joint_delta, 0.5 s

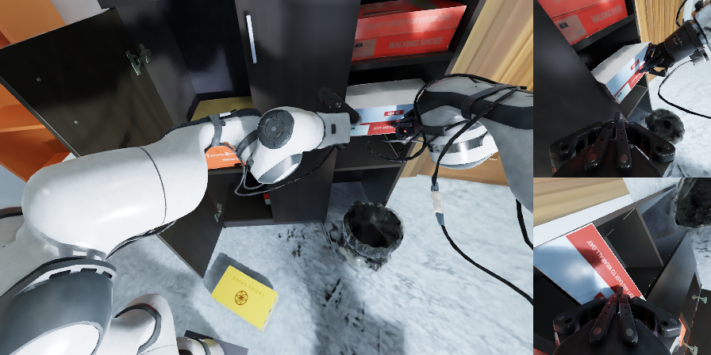R joints -27 5 34 -112 65 160 53, 738 -215 759, 73 41 -54, -68 39 -63, 0. L joints -50 -7 24 -124 31 173 -7, 620 -27 800, 76 -34 -56, -58 -75 -33, 0. Camera 48 2 1218, 64 25 -73, 24 -96 -12

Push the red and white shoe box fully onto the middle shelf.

R559630477640367537615501 L499507500505493501503499
